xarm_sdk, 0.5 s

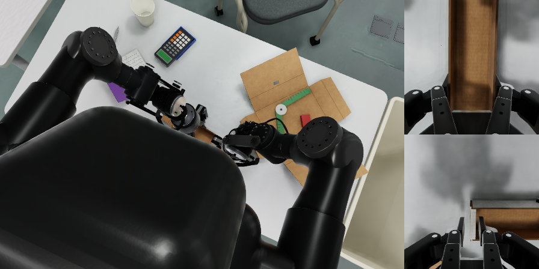R 225 -85 43, -1 4 -100, 10 99 3, 23. L 240 31 11, -4 -30 -95, -100 9 1, 55. Camera 89 -55 1047, 15 7 -99, 44 -90 0
right.set_servo_cartesian([224.6, -84.9, 42.8, 178.0, -0.7, 174.3])
right.set_gripper_position(219)
left.set_servo_cartesian([239.5, 30.8, 11.0, 179.5, -17.3, -95.1])
left.set_gripper_position(536)

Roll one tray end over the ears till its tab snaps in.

right.set_servo_cartesian([231.0, -62.2, 53.6, 173.3, -4.8, 136.9])
right.set_gripper_position(470)
left.set_servo_cartesian([239.4, 30.9, 11.0, 179.5, -17.3, -95.2])
left.set_gripper_position(465)
